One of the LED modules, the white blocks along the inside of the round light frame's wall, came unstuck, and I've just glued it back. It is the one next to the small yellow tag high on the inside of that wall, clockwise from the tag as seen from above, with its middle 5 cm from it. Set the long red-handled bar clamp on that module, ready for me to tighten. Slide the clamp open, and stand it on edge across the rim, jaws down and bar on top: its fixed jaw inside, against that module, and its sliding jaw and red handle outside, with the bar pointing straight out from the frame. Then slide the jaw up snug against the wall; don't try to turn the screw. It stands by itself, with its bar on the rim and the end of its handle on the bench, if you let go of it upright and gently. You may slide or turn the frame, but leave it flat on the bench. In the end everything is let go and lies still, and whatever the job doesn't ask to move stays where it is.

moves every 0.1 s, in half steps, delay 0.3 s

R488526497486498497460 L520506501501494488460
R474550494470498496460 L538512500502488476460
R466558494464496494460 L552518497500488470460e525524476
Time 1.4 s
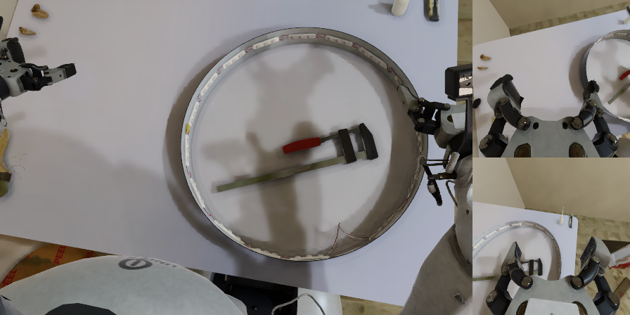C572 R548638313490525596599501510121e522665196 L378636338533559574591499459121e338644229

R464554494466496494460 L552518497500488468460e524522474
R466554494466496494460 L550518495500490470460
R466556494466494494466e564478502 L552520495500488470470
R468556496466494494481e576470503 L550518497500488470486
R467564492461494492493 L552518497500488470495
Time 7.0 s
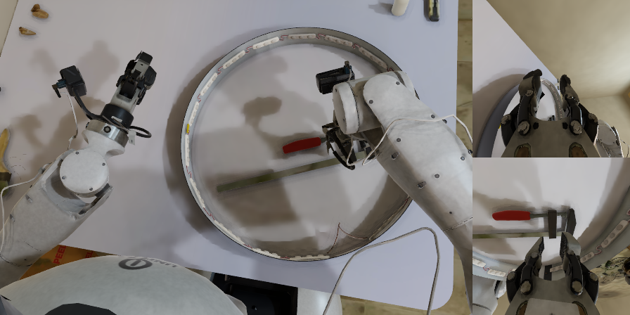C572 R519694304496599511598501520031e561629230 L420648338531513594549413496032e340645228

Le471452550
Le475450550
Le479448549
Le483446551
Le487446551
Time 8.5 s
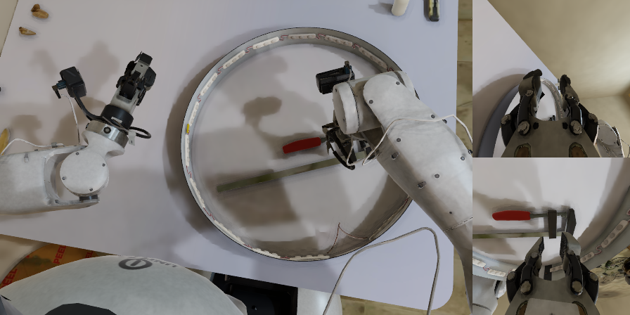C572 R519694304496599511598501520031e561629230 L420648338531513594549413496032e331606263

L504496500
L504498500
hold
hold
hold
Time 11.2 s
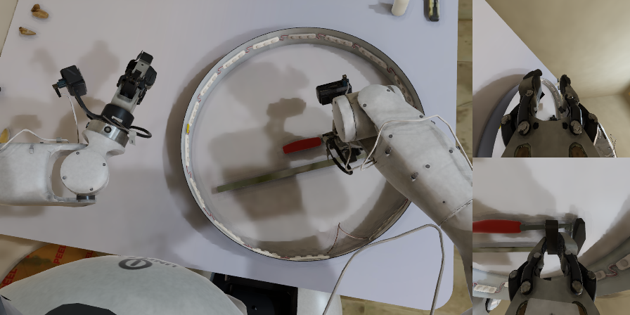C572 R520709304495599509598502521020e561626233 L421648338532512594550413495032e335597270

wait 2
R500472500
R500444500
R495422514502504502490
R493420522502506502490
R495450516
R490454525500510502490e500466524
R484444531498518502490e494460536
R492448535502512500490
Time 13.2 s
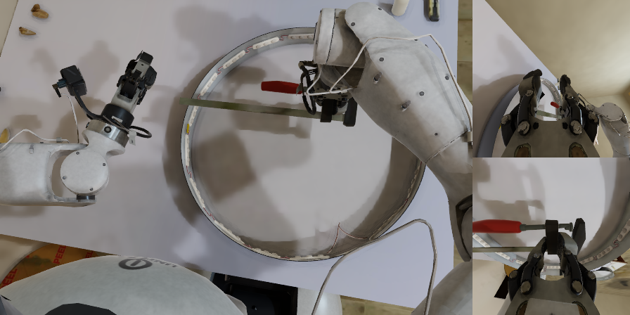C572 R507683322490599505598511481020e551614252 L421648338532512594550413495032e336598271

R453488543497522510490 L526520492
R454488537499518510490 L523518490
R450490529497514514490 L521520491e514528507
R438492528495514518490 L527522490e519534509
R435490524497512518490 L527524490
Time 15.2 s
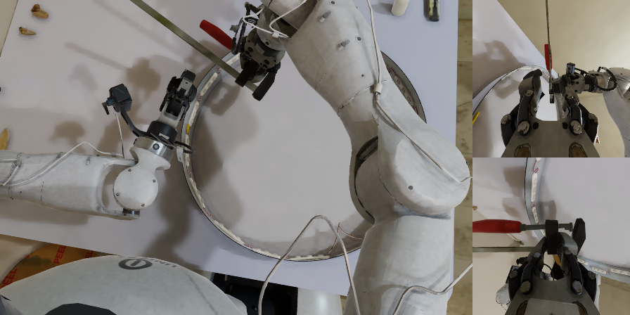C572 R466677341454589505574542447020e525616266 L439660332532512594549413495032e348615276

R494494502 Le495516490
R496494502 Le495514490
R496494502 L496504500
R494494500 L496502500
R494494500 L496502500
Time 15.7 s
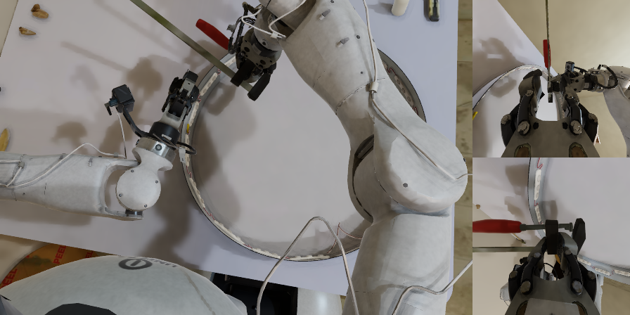C572 R464677341452588505573543447020e525615267 L440660332532512594549413494032e349617275

R494494500 L496504500
R494494500 L496504500
R494494500 L496502500
R494494500
R496496500
R498496500
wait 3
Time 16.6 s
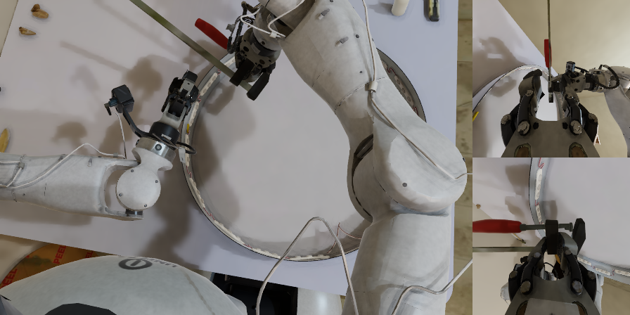C572 R464677341452587505573543447020e525615267 L439660332532512594549413495032e349617275

hold
L512508527
L521512553
L517504543
L515500539
L517504539
L515500539
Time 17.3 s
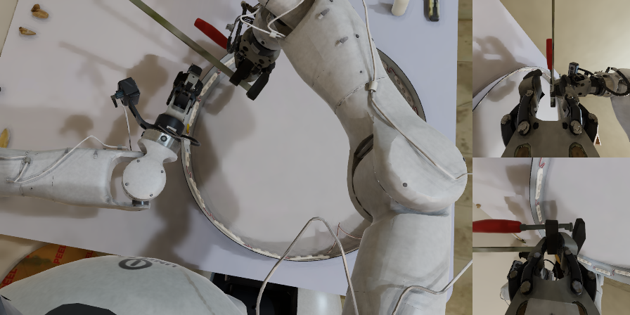C572 R464677341452587505573544447020e525615267 L442662339532513594550413495032e351618276

L512500533
L510500527
L509498521
L507498516
L507496514
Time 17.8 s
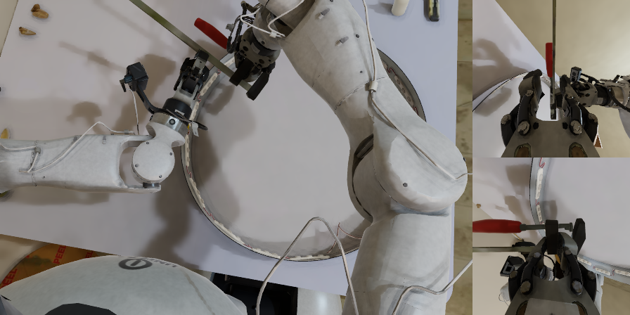C572 R464677341452587505573544447020e525615267 L445664347532513594550413495032e355618278

L507498514
L507496514
L507498514
L507496516
L505496510
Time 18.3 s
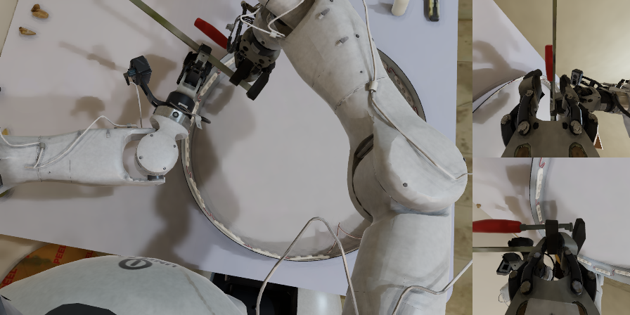C572 R464677341452587505573544447020e525615267 L446664350532513594550413495032e357618279

L502494506
L502496502
L502496502502500498468
L502496502502500498468
L502498502500500500481
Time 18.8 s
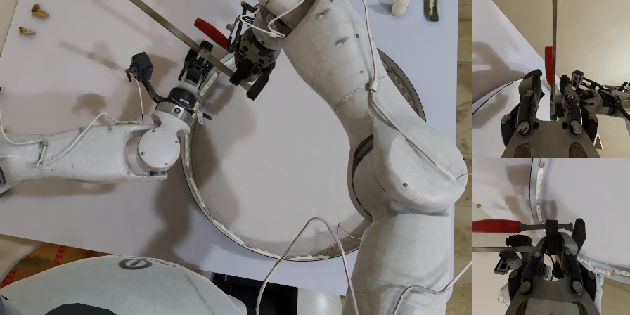C572 R464677341452587505573544447020e525615267 L446664351532513594550413495032e358618279

hold
hold
hold
hold
hold
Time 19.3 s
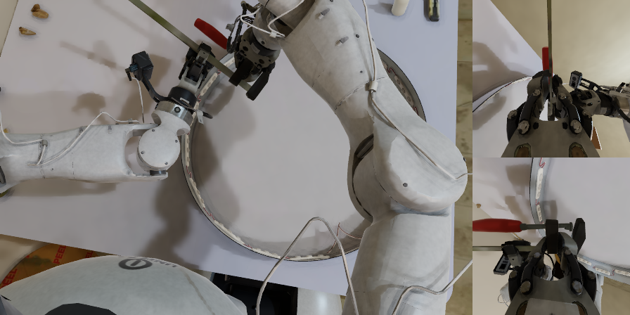C572 R464677341452587505573544447020e524615267 L447664351532512594549413495002e358618279

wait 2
R490496507
R485492511
R483488513
R491492509
R492494506
R490494507
R489492509
R489492509
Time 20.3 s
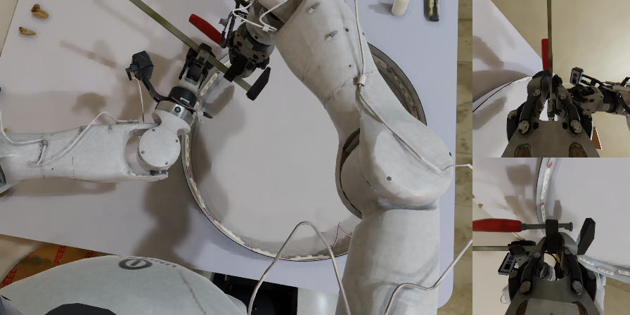C572 R461675343451587505573544447020e520613268 L447664352532512594549413495002e358618279

R490492507
R494494504
R498498502
hold
hold
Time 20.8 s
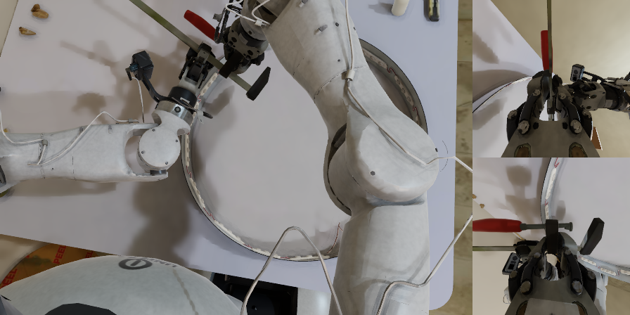C572 R458674345452587505573544447020e517612269 L447664352532512594549413495002e358618279

hold
R500496500500500500514
R502496500500500500512
R510484499500500500510
R518478497 L502490502
R528466494502498500500 L502490502
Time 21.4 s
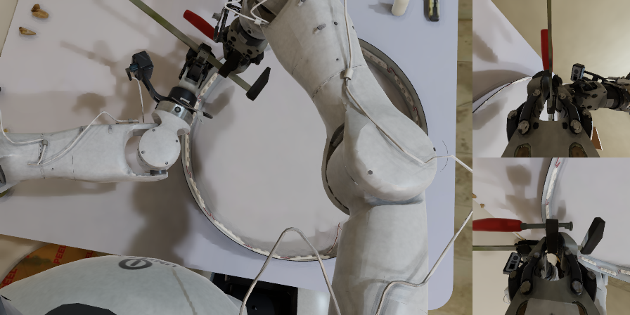C572 R458672345451587505573544448030e518611269 L446665351531514594550414496002e358618279

R533460490506496500500 L502492502
R539466483514490499500 L498494500498500498498
R539472478520484499500 L492494499494498498498
R538484472524480500500 L478496497486494501498
R536492468528478500500 L472496496480492501498
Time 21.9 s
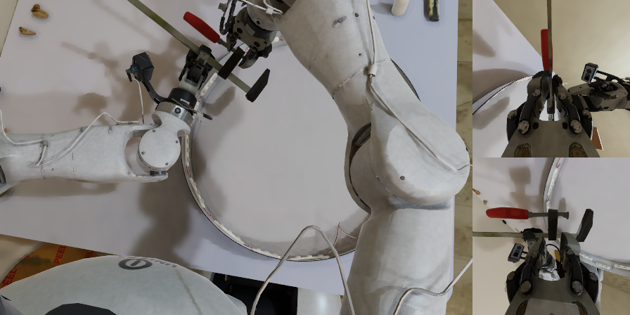C572 R464663344450586508575547453031e527609267 L446665351532514594550413496002e357618279

R534498466528478500500e575506457 L463494492474490504498
R530498468526478500500e565502458 L457494491470488504498
R520508471526478498500 L455492493470488502498
R506514474526480500500 L457494493470488502498
R486526475524480500500 L455494493468488504498
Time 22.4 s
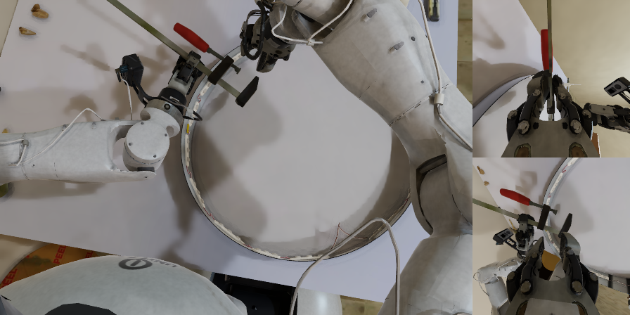C572 R473658337446582520581557485031e545611258 L436668348521539590553418523002e351613278

R479530479524480500500 L455492493468488504498
R471534478524478500500 L456490495470488502498
R471536478524480500500 L458492495470488502498
R469538478524480500500 L460496495470488504498
R471538478524480500500 L460496497470488504498
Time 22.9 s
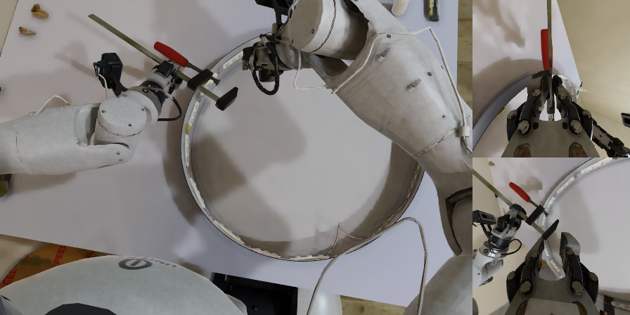C572 R470662333441576529581558512031e551615252 L425671345510564576552431551002e345608276

R471538478522480501500 L462498500470486504498
R471536478522480501500 L464500502470486504498
R471536478524480498500 L468500502470488504498
R471538478524480498500 L470502500470488506498
R468536476522478501500e495530486 L470502500470486506498
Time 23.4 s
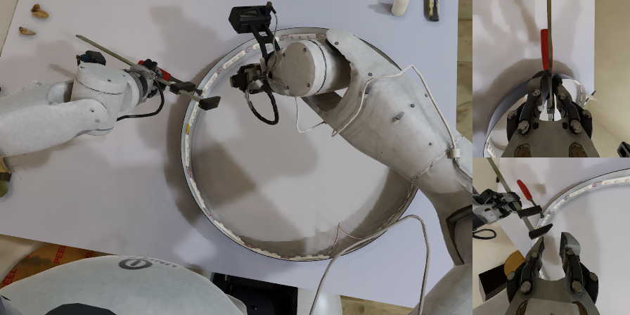C572 R461668330435568534575552540031e553620248 L414673342500585553547453575002e344603276

R470536476522478501500e495532486 L472502500468486504498e521464521
R469532480522482503500 L472502502472488504498e523460521
R473528482518486501500 L474498506478490505498
R479526481512488501500 L480502501482492505498
R487518487506492502500 L490500503490496503498
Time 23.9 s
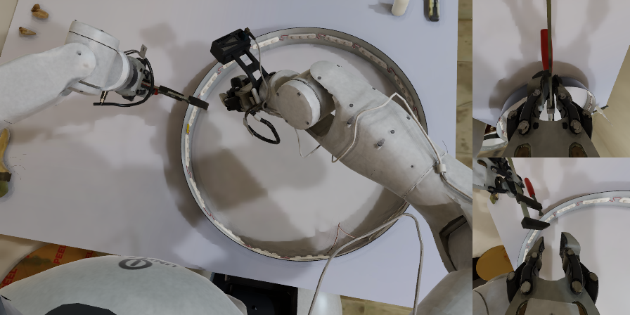C572 R454674326428558537565539566031e552625246 L406676340491597523539482590002e348598280

R491518491506494500500 L492498503492498501498e513476509
R492516493508494499500 L492500501490496501498e515470509
R489518491506494500500 L488498503490496503498
R491518491506494500500 L490498503490496503498
R489518491506494500500 L492500501490496503498
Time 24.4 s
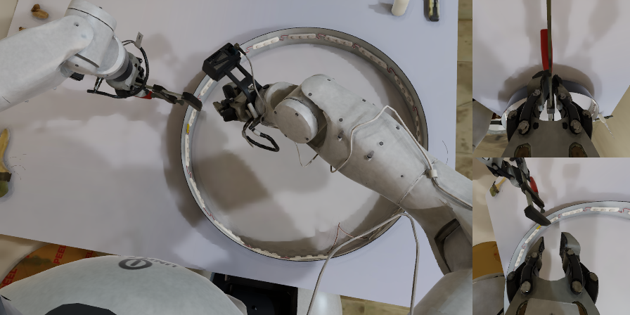C572 R450677324425555536560533573031e552627245 L403678339488599513535492593002e351594282

R489518491506494500500 L492500501492496503498
R494514492 L494498500e512478505
R498512494 L498496502e508480503
R500510496 L500494504
R500510496 L502498502
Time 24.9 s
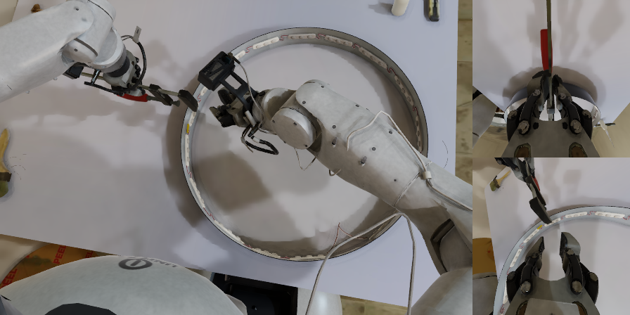C572 R448678323423553536556529578031e551628245 L400679339486599504532501595002e354592284

R500510496
R500510496
R500506498
hold
hold
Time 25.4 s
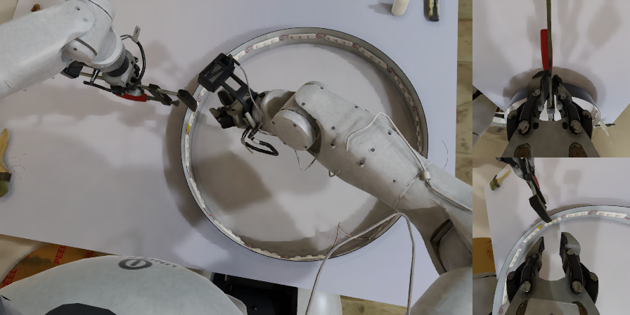C572 R448679322423553535556529578031e551628245 L400678339486599504533500595002e354590284

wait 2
R492508503512490501500 L502514502
R482516507522482501500 L502530500
R478524507524480500500 L500544494
R476522508524480500500 L500546494
R478524507524480500500 L502542496e514504505
R478524507524480500500 L502540496e516500507
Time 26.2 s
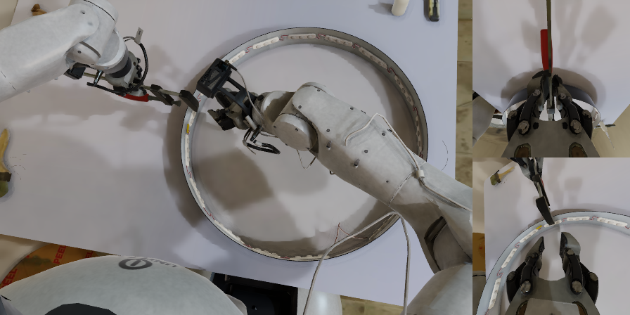C572 R445682324419548534547518586031e548629247 L400683340486599505533500595002e355592284

R475526510518484501500 L494530500
R471528510514488501500 L492522503
R467526510508494499500 L494520498
R471524510 L496516496e508492503
R474516508 L496514496e510486505
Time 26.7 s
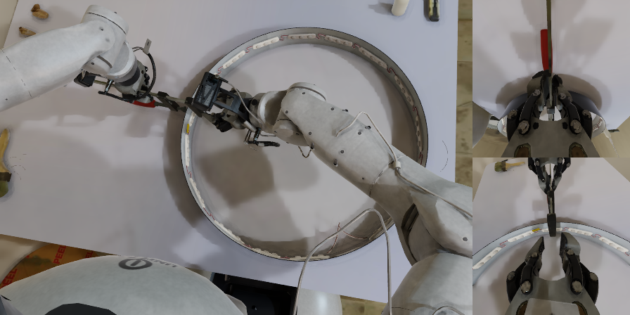C572 R438687326413541529532501595031e541632250 L400691340486599505533499595002e358594285

R480512507e478516501 L494508500
R484510505e480514499 L494508502
R486506505 L496508500
R490504505 L496508498
R490502505 L496510498e512486505
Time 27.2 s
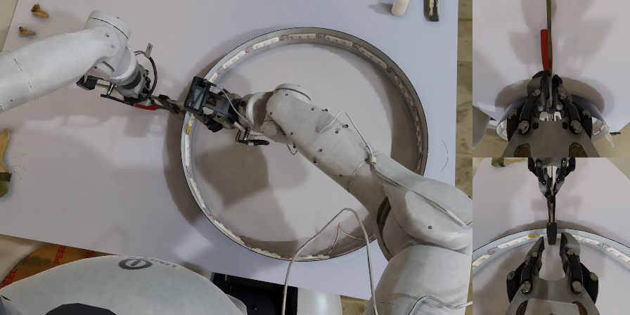C572 R432692328414541529532500595031e534635253 L399693340486599505533500595002e360593286

R490504505 L496512498e514482505
R488504503 L492506501
R488504503 L494506502
R494504500 L498504500
L500504498
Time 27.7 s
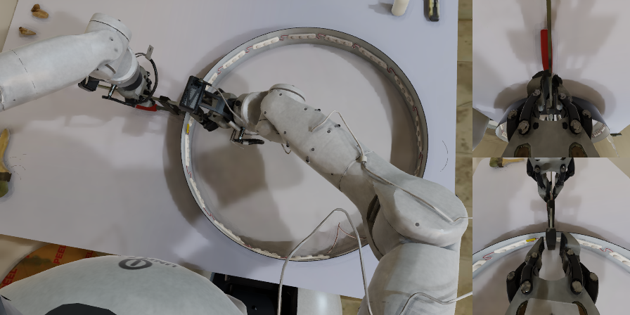C572 R430693329414541529532500595031e531636253 L399696340486599505533500595002e361592287

L500504496
L500504496
L498504496
L498504496
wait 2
L500504498
L500508498
L500508500
L500508500
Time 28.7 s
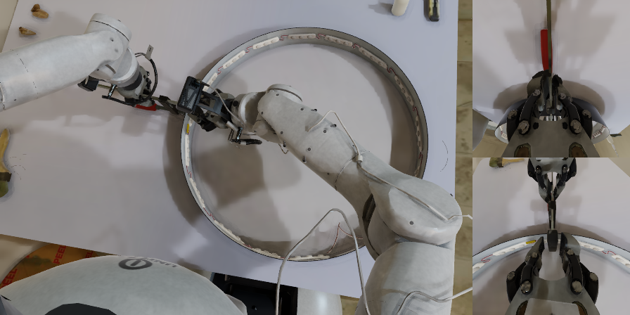C572 R429693329414541529532500595031e530636254 L399696340486599505533500595002e362592287

L500508500e512488505
L500500500
L500500500
hold
hold
